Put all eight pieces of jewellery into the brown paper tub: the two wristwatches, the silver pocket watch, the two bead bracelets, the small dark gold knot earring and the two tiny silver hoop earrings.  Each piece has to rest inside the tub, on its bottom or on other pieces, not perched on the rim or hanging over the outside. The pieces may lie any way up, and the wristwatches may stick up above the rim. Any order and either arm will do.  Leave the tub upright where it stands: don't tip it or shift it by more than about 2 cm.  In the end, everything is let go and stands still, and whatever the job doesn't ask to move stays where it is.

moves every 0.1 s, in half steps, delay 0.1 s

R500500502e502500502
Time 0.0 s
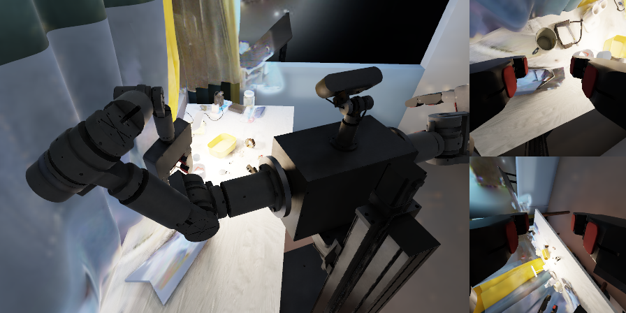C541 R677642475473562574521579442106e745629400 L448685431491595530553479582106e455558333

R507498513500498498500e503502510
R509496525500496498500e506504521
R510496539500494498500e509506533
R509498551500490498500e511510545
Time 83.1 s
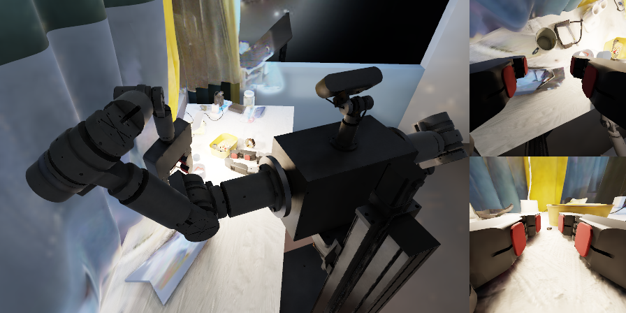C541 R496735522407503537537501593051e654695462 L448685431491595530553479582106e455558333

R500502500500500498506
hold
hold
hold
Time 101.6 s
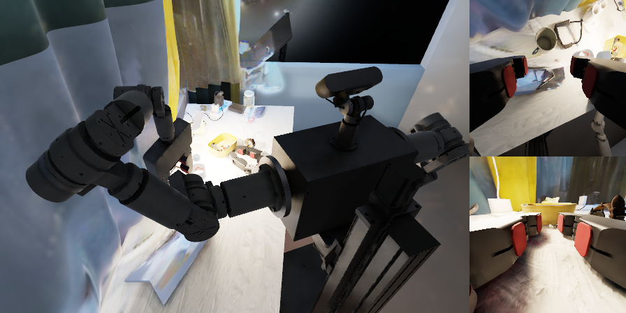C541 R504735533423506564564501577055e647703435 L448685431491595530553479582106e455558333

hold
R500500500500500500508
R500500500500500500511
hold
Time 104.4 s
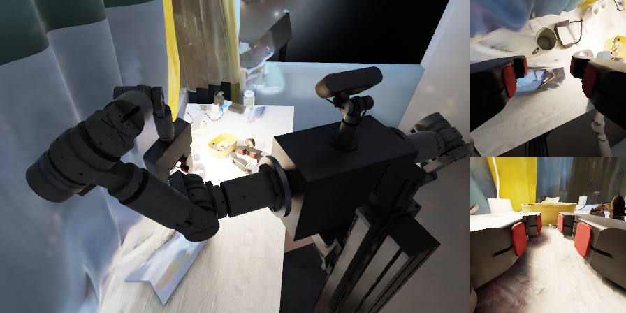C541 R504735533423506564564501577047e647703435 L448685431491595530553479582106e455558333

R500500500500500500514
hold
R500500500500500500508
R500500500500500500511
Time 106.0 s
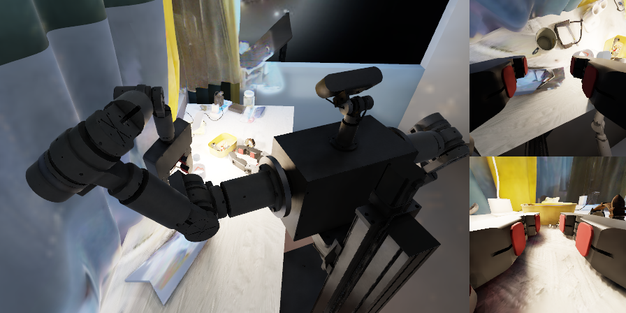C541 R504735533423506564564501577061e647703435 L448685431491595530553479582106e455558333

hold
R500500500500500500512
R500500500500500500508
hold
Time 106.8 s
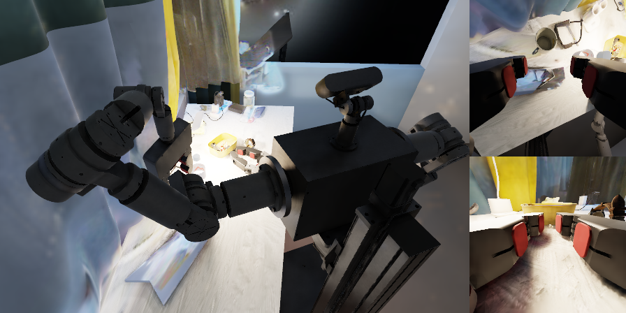C541 R504735533423506564564501577049e647703435 L448685431491595530553479582106e455558333

hold
hold
R500500500500500500514
hold
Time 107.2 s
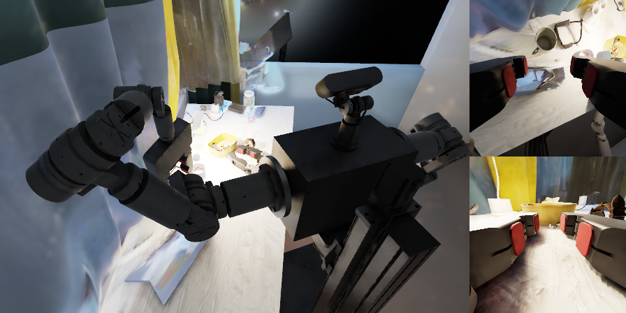C541 R504735533423506564564501577059e647703435 L448685431491595530553479582106e455558333

hold
R500500500500500500516
hold
hold
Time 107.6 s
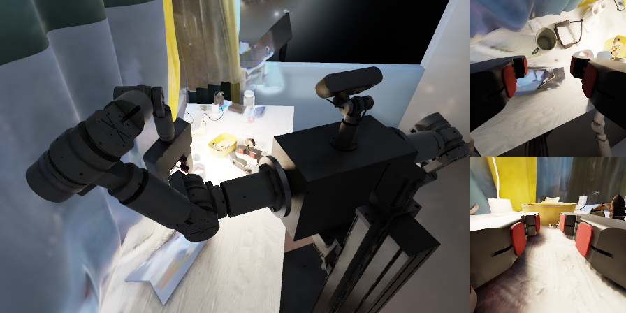C541 R504735533423506564564501577047e647703435 L448685431491595530553479582106e455558333

R500500500500500500519
hold
R500500500500500500506
R500500500500500500515
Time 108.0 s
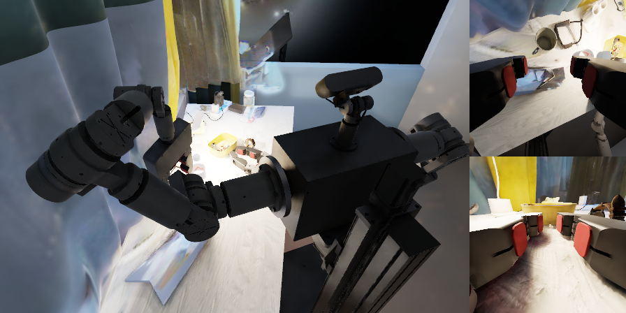C541 R504735533423506564564501577052e647703435 L448685431491595530553479582106e455558333

hold
R500500500500500500506
R500500500500500500511
R500494500500500500494
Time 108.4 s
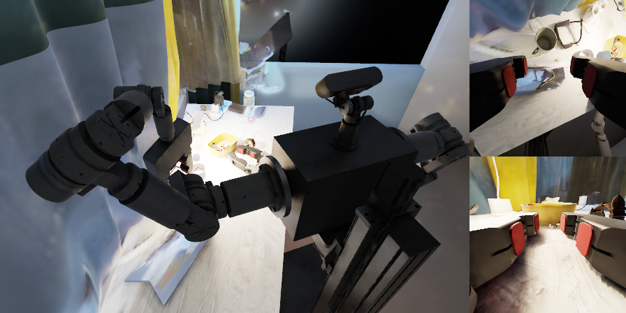C541 R504735533423506564564501577055e647703435 L448685431491595530553479582106e455558333

R500488500
R500492504500500500520
R499500506
R497500508500500500510e503496524
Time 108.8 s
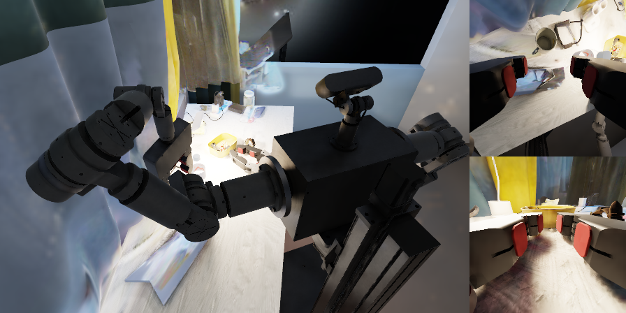C541 R504733533423506564564501577046e647703435 L448685431491595530553479582106e455558333

R497500508500500500510e503496524
R501500508
R499500506500500500512
R499500506502500500509
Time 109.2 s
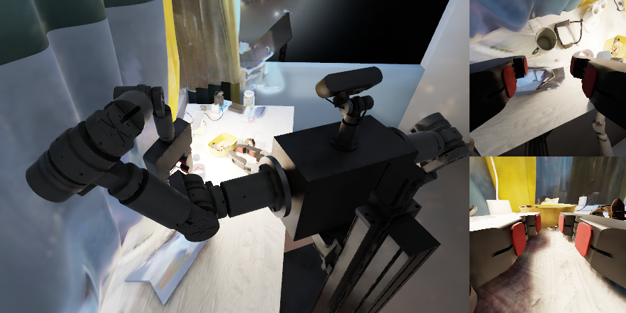C541 R503733535423506564564501577055e648703438 L448685431491595530553479582106e455558333

hold
R500502500500500500513
R500504500
R500504500
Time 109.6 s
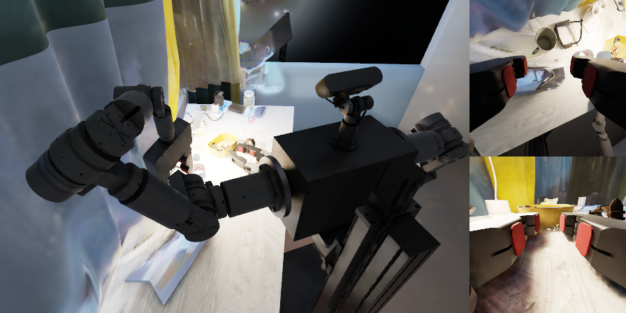C541 R504734536423506564564501577048e647702439 L448685431491595530553479582106e455558333

R500506500500500500514
R500504500500500500506e500496516
R500504500e500496516
R502506502500502502516
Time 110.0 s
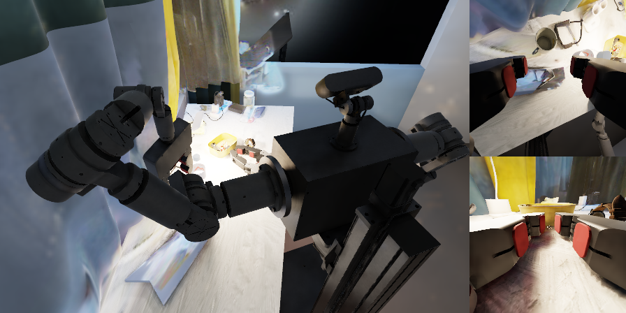C541 R503735535423506564564501577046e647702441 L448685431491595530553479582106e455558333

R500506500
R500504502
R500504500500500500516
hold
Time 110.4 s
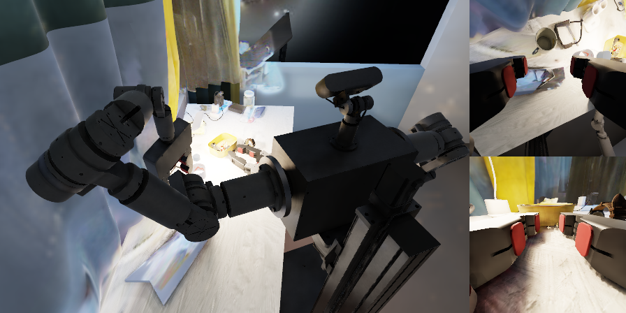C541 R503735536424505564565501576053e646701442 L448685431491595530553479582106e455558333

R500500500500500500505
R500500500500500500512
hold
R500500500500500500508
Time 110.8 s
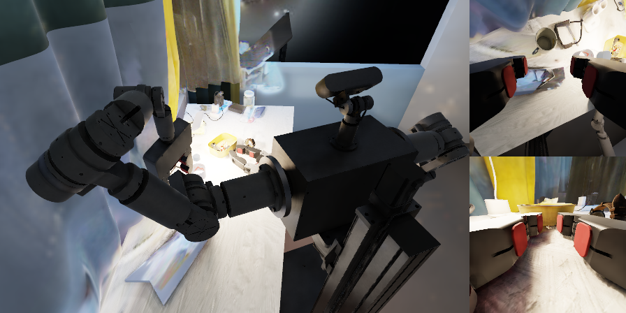C541 R503735535424505564564501576047e646701442 L448685431491595530553479582106e455558333

R500500500500500500509
hold
R500500500500500500510
R500500500500500500505
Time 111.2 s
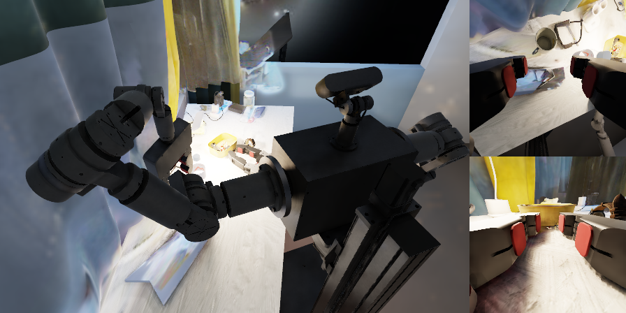C541 R503735535424505564564501577056e646701442 L448685431491595530553479582106e455558333

hold
R500500500500500500510
R500500500500500500508
hold
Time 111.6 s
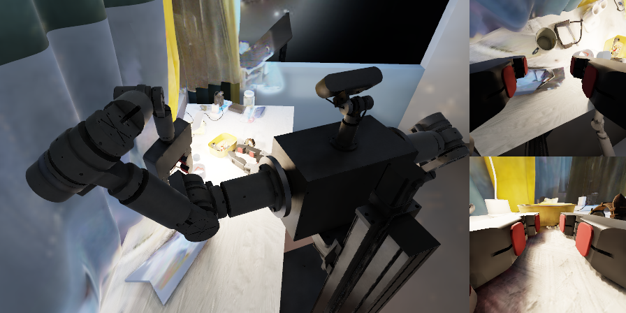C541 R503735535424505564564501577048e646701442 L448685431491595530553479582106e455558333

R500500500500500500513
hold
hold
R500500500500500500513
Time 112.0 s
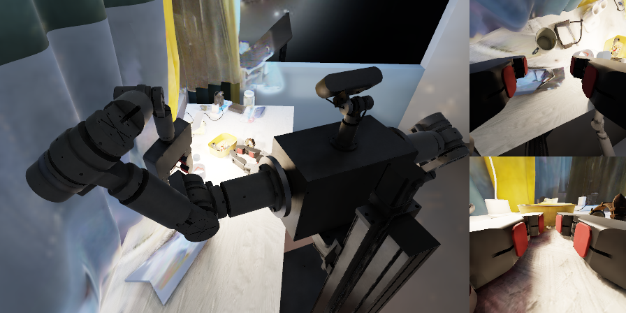C541 R503735535424505564564501577046e646701442 L448685431491595530553479582106e455558333

R500500500500500500505
hold
R500500500500500500517
hold
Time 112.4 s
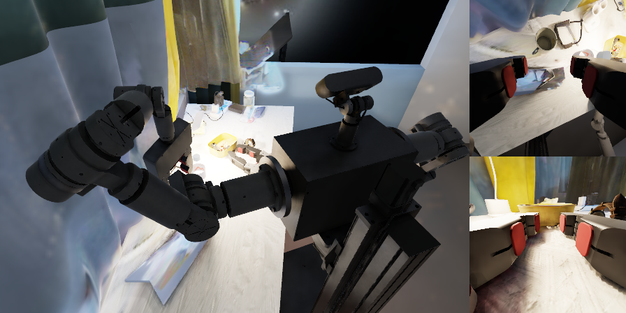C541 R503735535424505564564501577057e646701442 L448685431491595530553479582106e455558333

hold
R500502500500500498514
hold
hold
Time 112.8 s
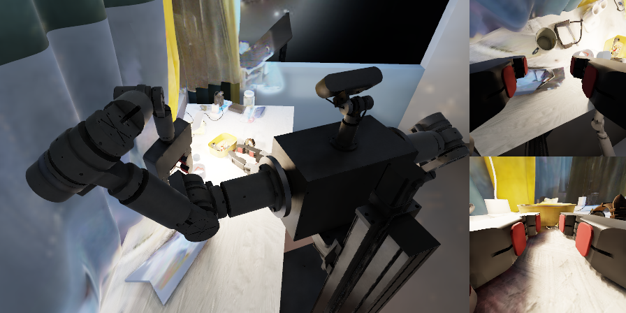C541 R503735535424505564564500577045e646701442 L448685431491595530553479582106e455558333

R502500500500500500511
R502500500
R500500500
R500502500500500500517
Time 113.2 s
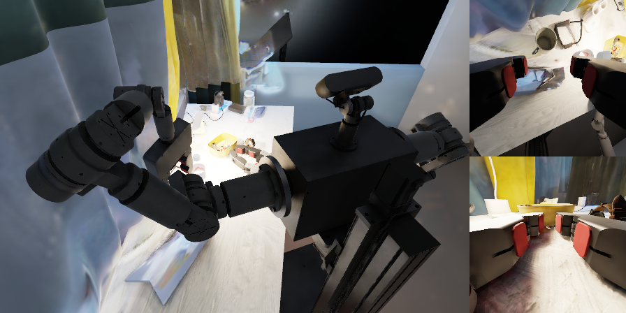C541 R503735535424505564564500577059e646701442 L448685431491595530553479582106e455558333

R500504500
R500504500500500500505
R500504500500500500512
R500504500
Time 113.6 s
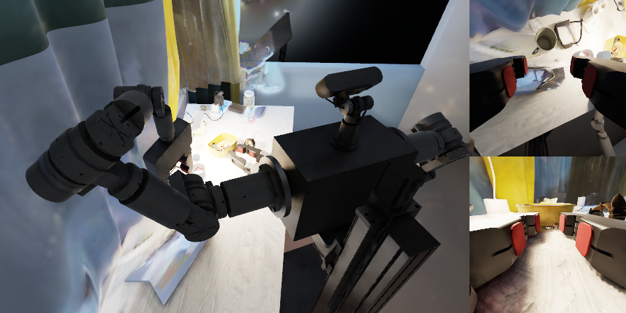C541 R503735536424505565565500576051e646701442 L448685431491595530553479582106e455558333

R500504500498500500508
hold
Re503498508
R500502500500500500513e503498510
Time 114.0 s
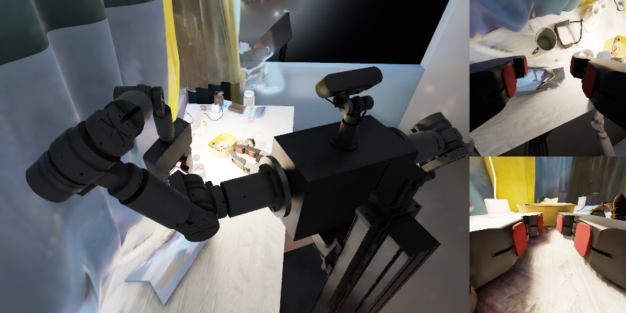C541 R503735536424505564564500576049e646701442 L448685431491595530553479582106e455558333

hold
R500502500500500500509
hold
hold
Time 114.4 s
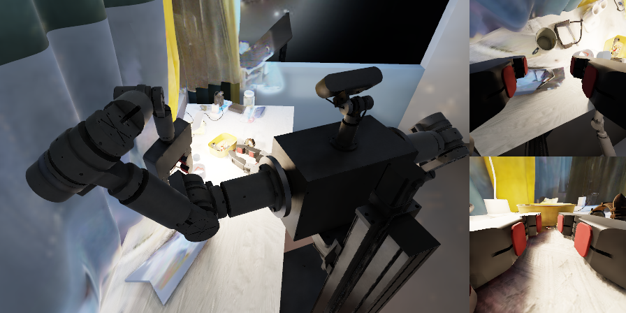C541 R503735536424505564564500576054e646701443 L448685431491595530553479582106e455558333

hold
hold
R500500500500500500506
hold
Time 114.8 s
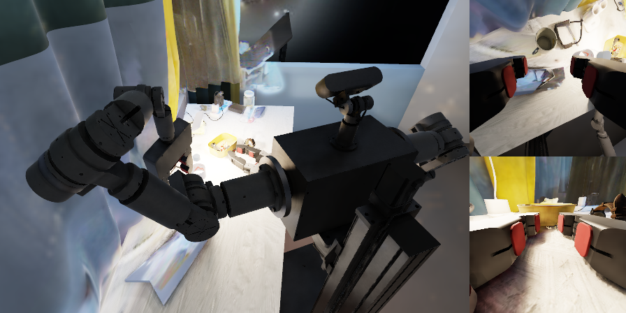C541 R503735536424505564564500576052e646701443 L448685431491595530553479582106e455558333

hold
R500502500500500500506
hold
hold
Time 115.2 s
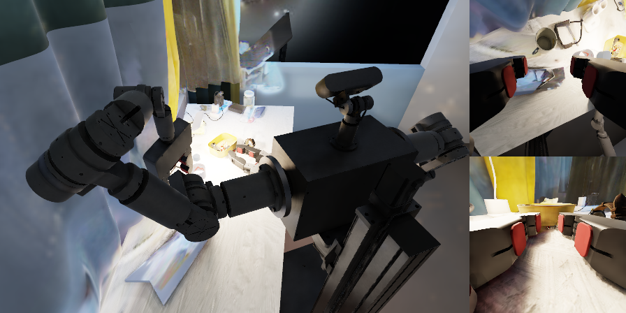C541 R503735536424505564564500576054e646701443 L448685431491595530553479582106e455558333

hold
hold
R500500498500500500505
hold
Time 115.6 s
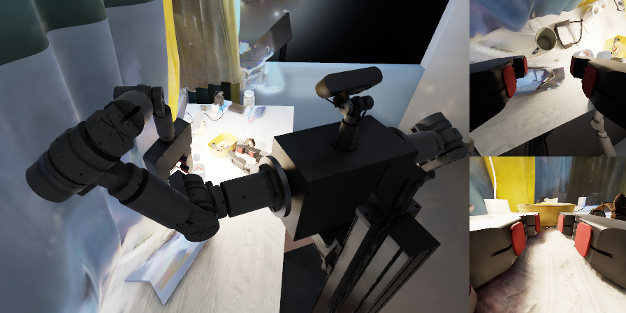C541 R503735536424505564564500576053e646701443 L448685431491595530553479582106e455558333

hold
R500500500500500500505
hold
hold
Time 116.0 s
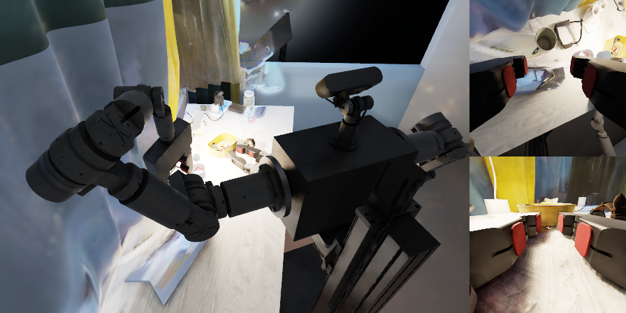C541 R503735536424505564565500576053e646701443 L448685431491595530553479582106e455558333

R500500500500498500505
hold
R500502500500500500506
hold
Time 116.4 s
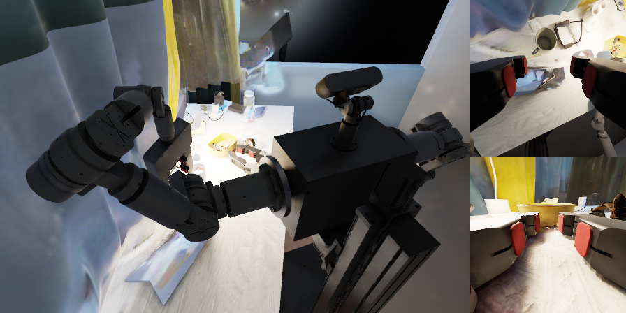C541 R503735536423505564564500577053e647701444 L448685431491595530553479582106e455558333

hold
hold
hold
R500500500500500500507
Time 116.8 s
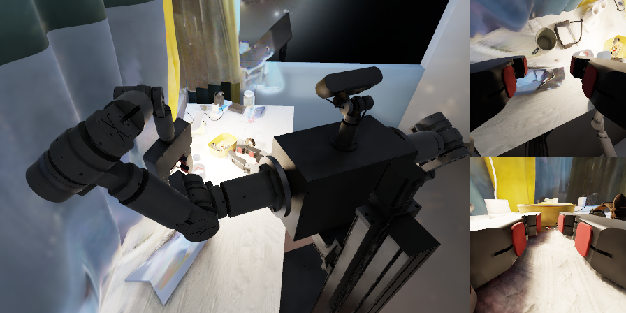C541 R503735536423504564564500577052e646701444 L448685431491595530553479582106e455558333

hold
hold
hold
hold
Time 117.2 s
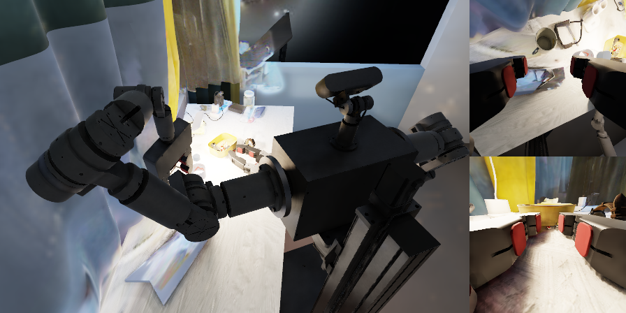C541 R503735536423504564564500577052e646701444 L448685431491595530553479582106e455558333

hold
hold
hold
hold
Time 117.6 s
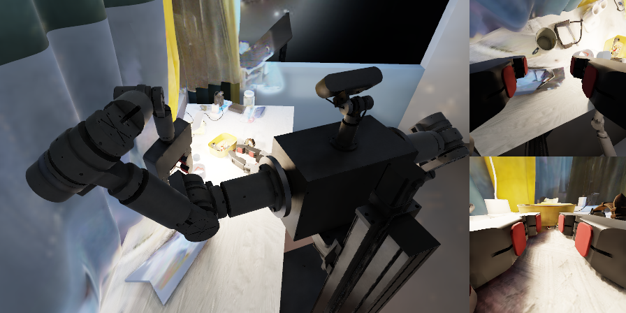C541 R503735536423504564564500577052e646701444 L448685431491595530553479582106e455558333

hold
hold
hold
hold
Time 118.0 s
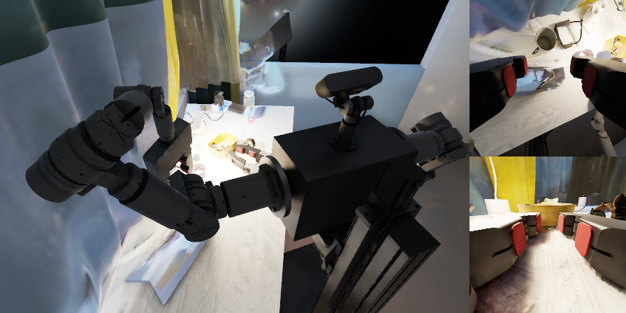C541 R503735536423504564564500577052e646701444 L448685431491595530553479582106e455558333

hold
hold
hold
hold
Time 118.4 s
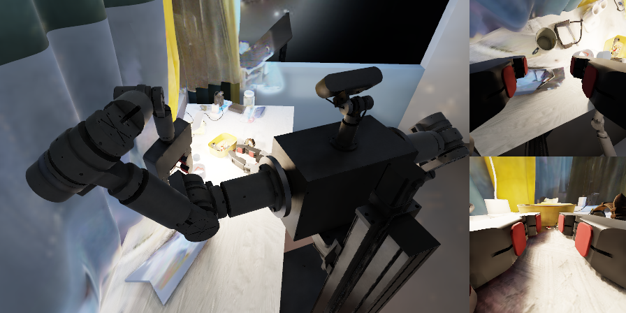C541 R503735536423504564564500577054e646701444 L448685431491595530553479582106e455558333

hold
hold
hold
hold
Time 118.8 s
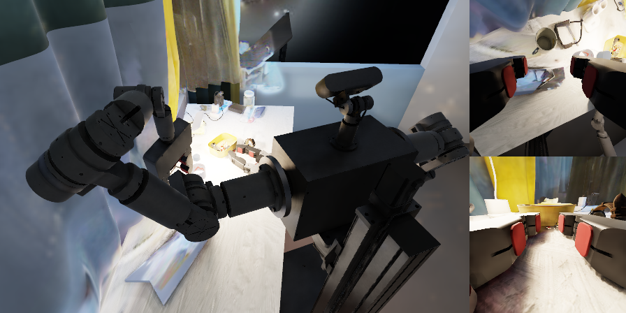C541 R503735536423504564564500577051e646701444 L448685431491595530553479582106e455558333

R500500500500500500506
hold
R500500500500500500507
hold
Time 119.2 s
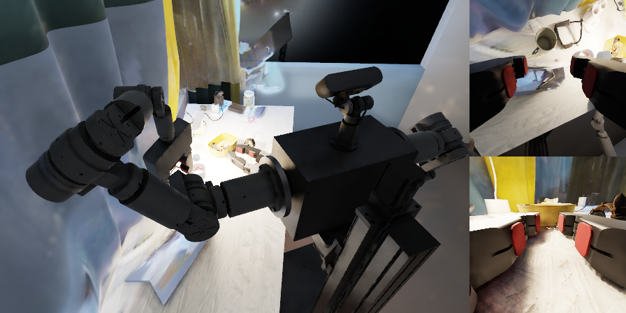C541 R503735536423504564564500577052e646701444 L448685431491595530553479582106e455558333

hold
hold
hold
R500500498500500500505
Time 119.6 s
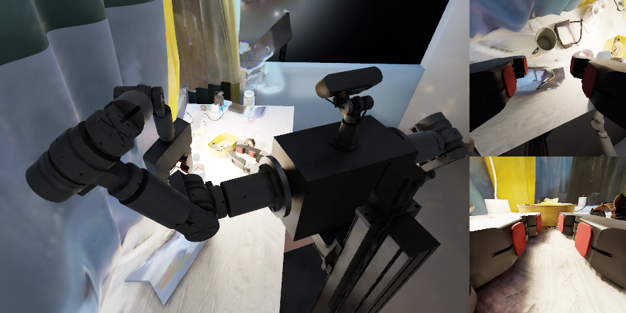C541 R503735536423504564564500577052e646701444 L448685431491595530553479582106e455558333

hold
hold
R500500500500500500506
hold
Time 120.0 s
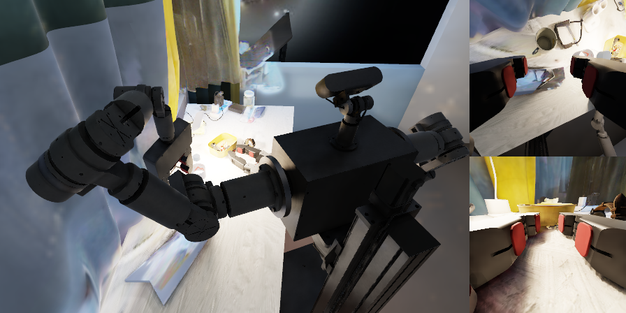C541 R503735536423504564564500577052e646701444 L448685431491595530553479582106e455558333

R500500500500500500505
hold
hold
hold
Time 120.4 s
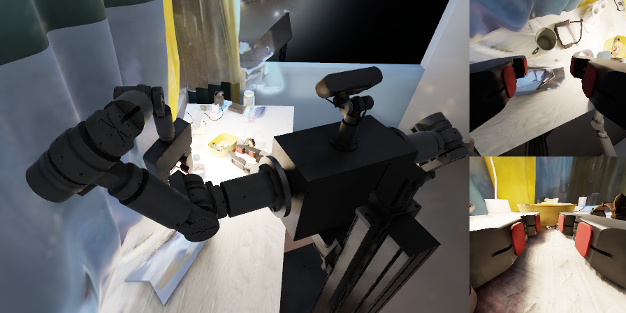C541 R503735536423504564564500577053e646701444 L448685431491595530553479582106e455558333

R500494500
R500486500500500500505
R498490500
R496498502
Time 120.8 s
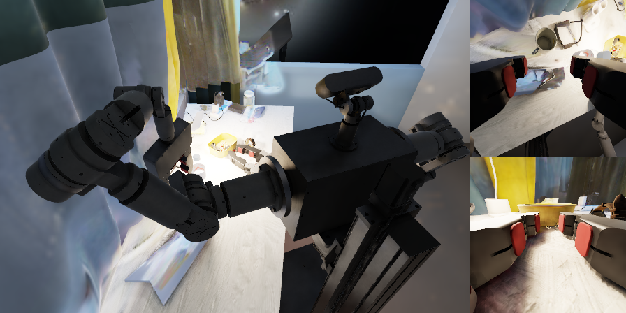C541 R503735535423505564564501577045e647701443 L448685431491595530553479582106e455558333

R496496502500500500514
R496498502
R494498501
R496496502500500502514
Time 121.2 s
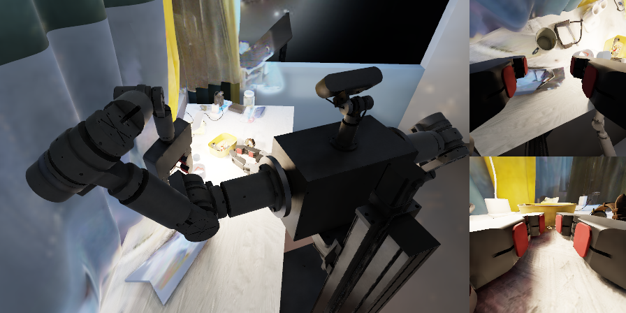C541 R502735536423506564564501577047e646701444 L448685431491595530553479582106e455558333

R498496502e499494514
R498500500502500500506e499494514
R502504502500502500512
R500502500
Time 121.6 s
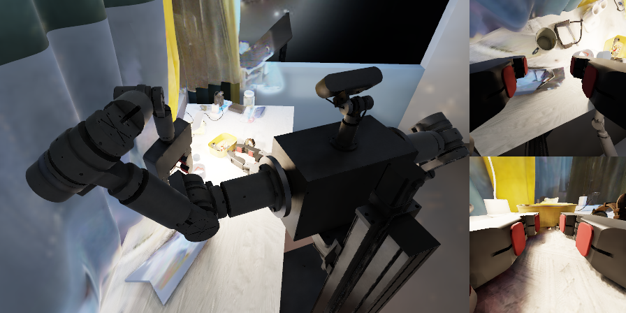C541 R502735536424505564564501577051e646700445 L448685431491595530553479582106e455558333

R498498500500500500508
R498500500500500500509
R500502500
R500502500500500500512e501496512
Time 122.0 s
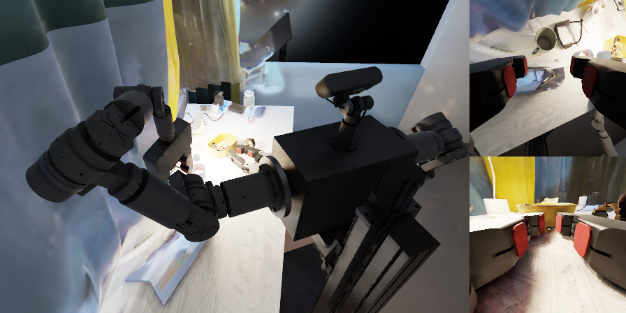C541 R501735536424505564564501577046e645700446 L448685431491595530553479582106e455558333

Re501496512
R502500502500500500506
hold
hold
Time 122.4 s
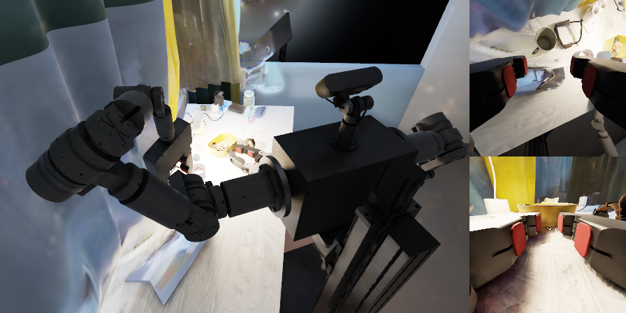C541 R501735536423505564564500577053e645699447 L448685431491595530553479582106e455558333

R500500500500500500505
hold
hold
R500500500500500500505
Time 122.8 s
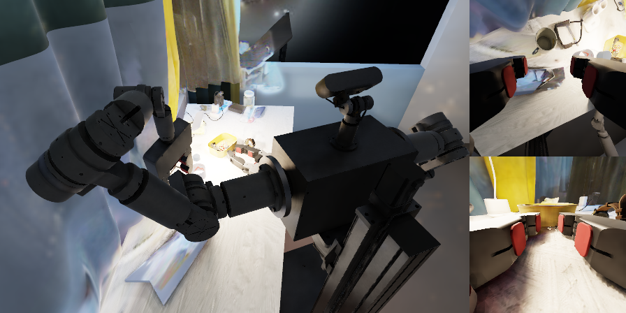C541 R501735536423505564564500577053e645699447 L448685431491595530553479582106e455558333

hold
hold
R500500500500500500506
hold
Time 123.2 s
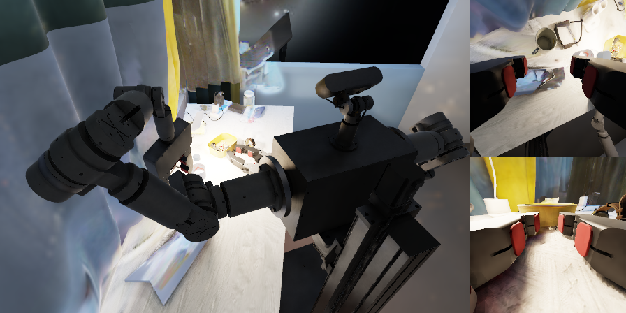C541 R501735536423505564564500577053e645699447 L448685431491595530553479582106e455558333

hold
R500500500500500500507
hold
hold
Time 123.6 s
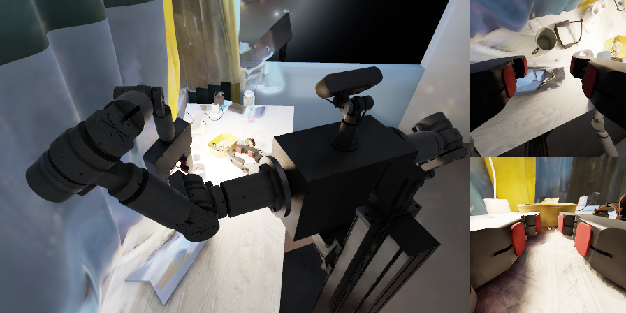C541 R501735536423505564564500577051e645699447 L448685431491595530553479582106e455558333

R502500500500500500506
hold
hold
R500498500500500502507
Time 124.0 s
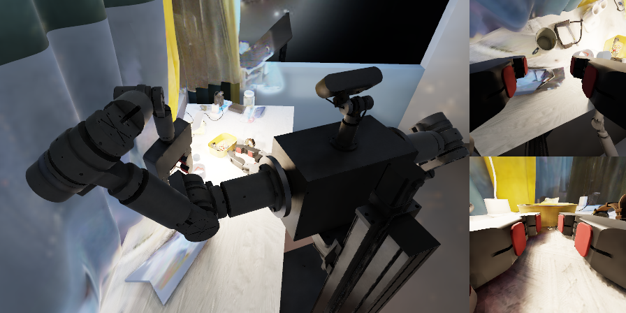C541 R501735536423505564564500577052e646699447 L448685431491595530553479582106e455558333

R498500500
hold
R500500500500500500507
hold
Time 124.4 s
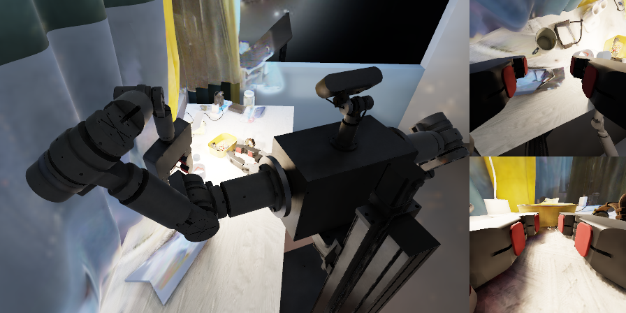C541 R501735536423505564564501577052e645699447 L448685431491595530553479582106e455558333

hold
R500498500500500500507
hold
hold
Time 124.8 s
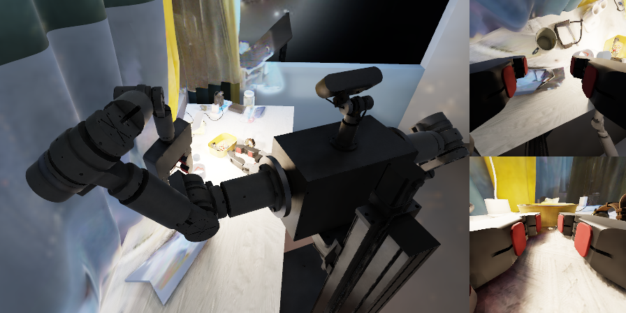C541 R501735536423505564564500577052e645699447 L448685431491595530553479582106e455558333

hold
hold
hold
R500500500500500500506
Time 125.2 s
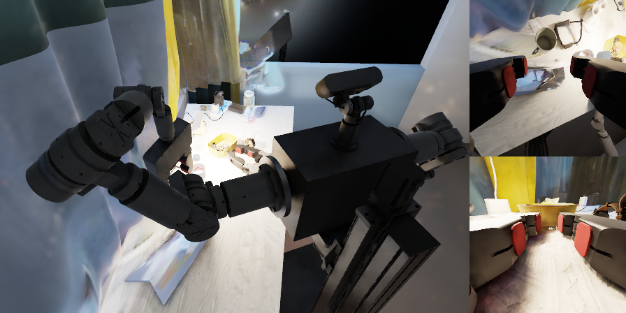C541 R501735536423505564564500577052e645699447 L448685431491595530553479582106e455558333

hold
hold
hold
hold
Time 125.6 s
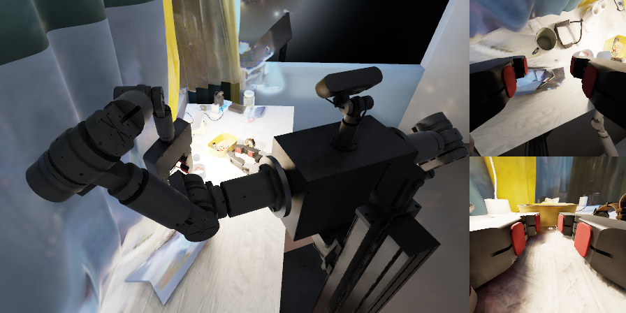C541 R501735536423505564564500577053e645699447 L448685431491595530553479582106e455558333

hold
hold
R500500500500500500506
hold
